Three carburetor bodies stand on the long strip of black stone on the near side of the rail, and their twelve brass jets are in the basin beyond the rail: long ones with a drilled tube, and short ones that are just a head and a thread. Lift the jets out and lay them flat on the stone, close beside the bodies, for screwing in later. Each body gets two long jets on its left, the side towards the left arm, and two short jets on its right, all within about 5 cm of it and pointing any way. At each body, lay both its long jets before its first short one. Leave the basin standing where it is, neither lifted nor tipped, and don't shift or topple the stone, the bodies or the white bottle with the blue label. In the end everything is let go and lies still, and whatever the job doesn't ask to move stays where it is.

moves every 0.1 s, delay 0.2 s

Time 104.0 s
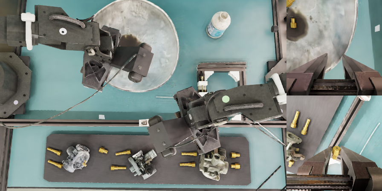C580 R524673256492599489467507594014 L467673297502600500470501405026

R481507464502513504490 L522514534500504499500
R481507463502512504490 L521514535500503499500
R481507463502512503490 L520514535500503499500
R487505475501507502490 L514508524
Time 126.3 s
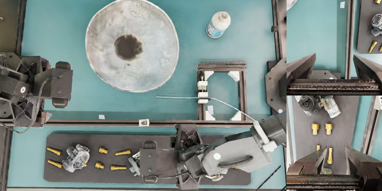C580 R519680240483599500503500600043 L436661272519598500499500400067

R540459532500501500506
R540462531
R537473529
R534484527500501499500
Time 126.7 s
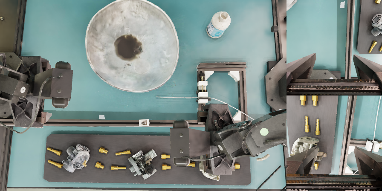C580 R532667249484599500503501600068 L436661272519598500499500400067

R532494525
R532498524
R530500523
R526501520500501498500
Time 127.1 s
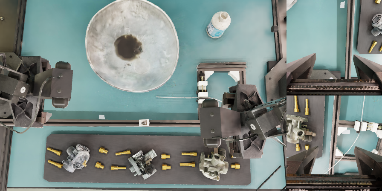C580 R545659258484599499502501600068 L436661272519598500499500400067

R521502517
R512502511
R510503509
R510503508
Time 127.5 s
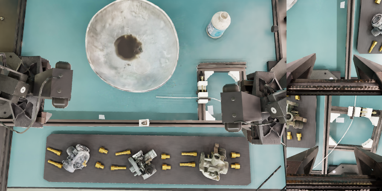C580 R555658265484599499502501600068 L436661272519598500499500400067

R509502508
R507502508
R506503508
R506503507
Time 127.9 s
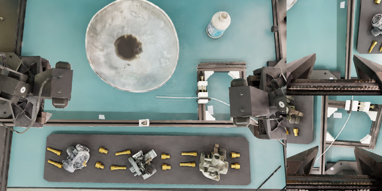C580 R559658268484599499502501600068 L436661272519598500499500400067

R506503506
R506503506
R503503504
R501503503
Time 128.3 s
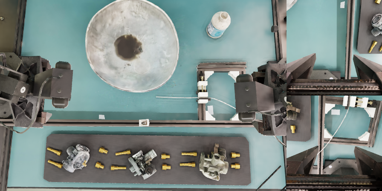C580 R561658269484599499502502600068 L436661272519598500499500400067

R500503502
R500503502
R499503501
R499503501
R499503501
R499502501
hold
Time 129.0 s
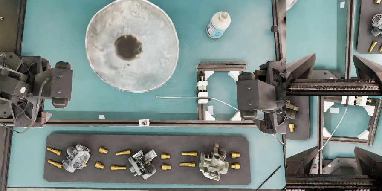C580 R562658270484599499503501600068 L436661272519598500499500400067

hold
hold
hold
hold
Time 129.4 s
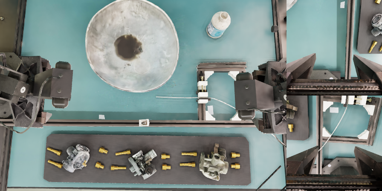C580 R562659270485599499503501600068 L436661272519598500499500400067

hold
hold
hold
hold
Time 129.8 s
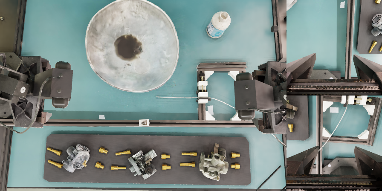C580 R562659270485599499503501600068 L436661272519598500499500400067

hold
hold
hold
hold
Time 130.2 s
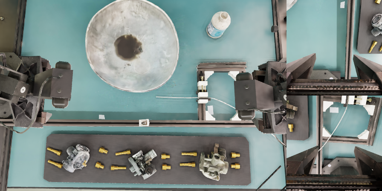C580 R562659270485599499503501600068 L436661272519598500499500400067

hold
hold
hold
hold
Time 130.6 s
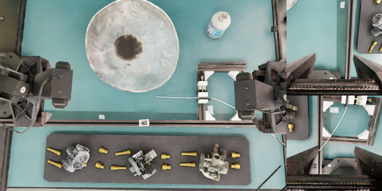C580 R562659270485599499503501600068 L436661272519598500499500400067

done
